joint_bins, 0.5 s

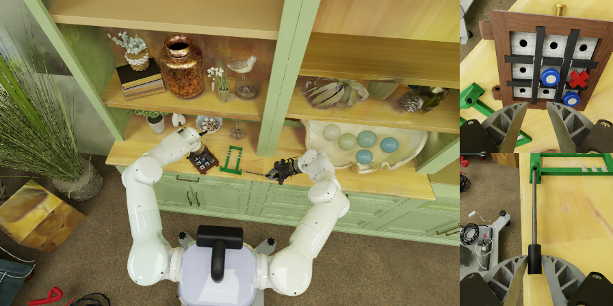R joints 3 -55 -60 -48 83 -20 60, 527 -214 35, 8 64 -77, 99 -13 -1, 13. L joints -10 -69 49 -58 78 -36 21, 611 137 58, 26 -23 -94, 68 73 1, 20. Camera -100 -33 1222, 54 3 -84, 7 -100 1

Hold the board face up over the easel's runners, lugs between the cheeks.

129 126 128 125 128 130 125 0 124 147 110 85 62 126 30 71
